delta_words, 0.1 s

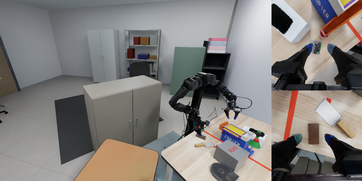R 593 800 916, 34 90 -27, -62 0 -78, 69. L 902 709 1010, -9 87 -48, -98 0 19, 45. Camera 843, 0 39 92, 100 0 0

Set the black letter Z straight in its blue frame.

R open 1 L left 5 down 28 away 15 ccw 4
